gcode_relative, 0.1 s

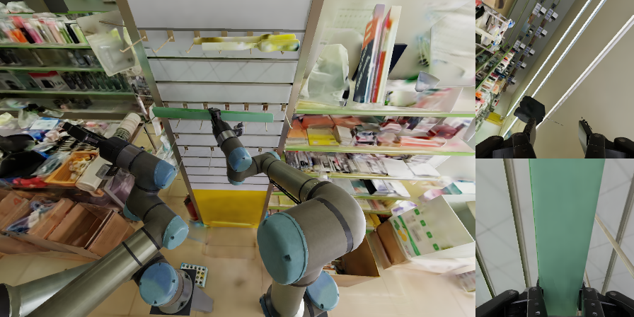R 591 139 1648, 90 44 1, 0 2 -100, 35. L 327 501 1766, 33 90 30, -56 -7 82, 53. Camera -85 6 2110, 67 1 -74, 3 -100 0

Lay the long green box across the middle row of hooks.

T1 G91 G1 X-0.1 Y-0.3 Z-4.8 A0.0 B0.0 C0.0 S0.0
T2 G91 G1 X0.0 Y0.0 Z0.0 A0.0 B0.0 C0.0 S52.9
